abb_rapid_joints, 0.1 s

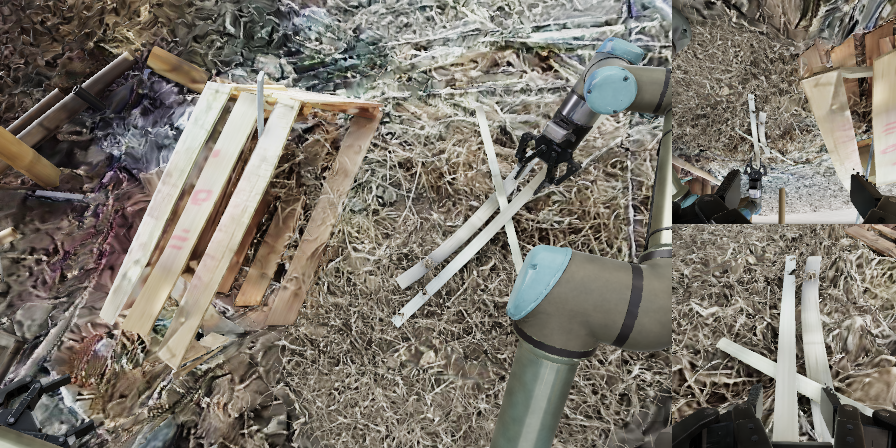R joints 76 -40 45 -59 -71 21, 680 -140 123, -47 46 -76, 66 75 5, 50. L joints 168 -85 67 -40 -133 134, 127 573 470, 58 -52 -62, 66 75 0, 88. Camera 156 -5 1124, 37 27 -89, 11 -96 -25
T_ROB_R: MoveAbsJ [76.0,-39.5,44.7,-58.6,-71.0,20.8], vmax, fine, tool0;
T_ROB_R: g_MoveTo 50.3;
T_ROB_L: MoveAbsJ [168.0,-84.9,67.2,-39.9,-132.8,134.0], vmax, fine, tool0;
T_ROB_L: g_MoveTo 87.6;

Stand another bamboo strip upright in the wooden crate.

T_ROB_R: MoveAbsJ [75.7,-38.9,44.1,-57.9,-70.9,21.8], vmax, fine, tool0;
T_ROB_R: g_MoveTo 50.6;
